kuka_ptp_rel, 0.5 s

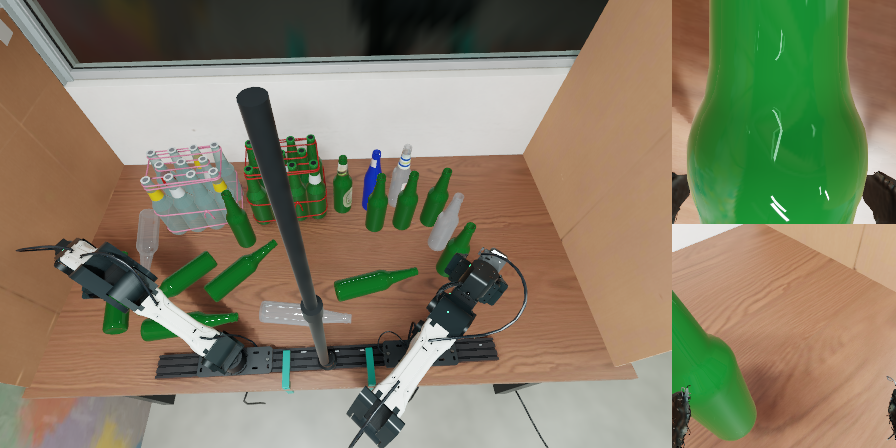R joints -44 20 27 -32 -2 0, 164 -406 218, 66 -62 -42, -68 -73 1, 91. L joints 58 128 96 -54 -5 47, 218 638 37, -3 12 -99, 21 -97 -13, 90. Camera -200 -23 1008, 55 -1 -84, -4 -100 -1

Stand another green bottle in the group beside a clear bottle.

R: GRIP(90.8)
L: PTP_REL {A1 -0.05, A2 0.06, A3 -0.02, A4 -0.07, A5 -0.01, A6 -0.06}
L: GRIP(91.1)
